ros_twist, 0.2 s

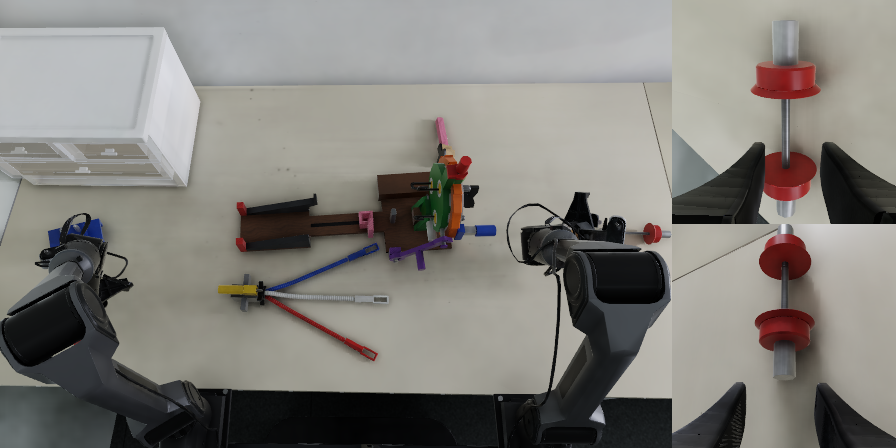R 347 -452 49, 33 -71 -62, -86 4 -51, 36. L 178 533 60, -24 43 -87, 42 -76 -49, 28. Camera -11 4 989, 37 5 -93, 2 -100 -4

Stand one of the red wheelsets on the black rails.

right_twist: {linear: {x: 0.001, y: 0.000, z: 0.002}, angular: {x: 0.00, y: 0.00, z: 0.00}}
right_gripper: {position: 0.037}
left_twist: {linear: {x: 0.000, y: 0.000, z: 0.000}, angular: {x: 0.00, y: 0.00, z: 0.00}}
left_gripper: {position: 0.028}
